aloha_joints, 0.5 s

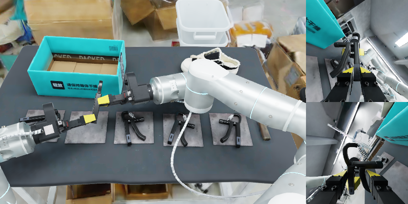R joints 22 55 -23 98 -11 29 48, 713 149 147, -30 95 7, 48 22 -85, 46. L joints 59 112 29 113 30 39 -33, 651 173 137, 38 -93 -4, -47 -23 85, 16. Camera 141 -4 849, 63 -3 -77, -2 -100 2
[1.036, 1.951, 0.498, 1.969, 0.527, 0.673, -0.572, 0.19, 0.381, 0.965, -0.399, 1.713, -0.191, 0.511, 0.837, 0.54]

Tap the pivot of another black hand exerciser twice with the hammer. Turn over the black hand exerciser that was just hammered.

[1.032, 1.949, 0.502, 1.967, 0.516, 0.671, -0.564, 0.37, 0.381, 0.959, -0.399, 1.710, -0.191, 0.505, 0.839, 0.00]
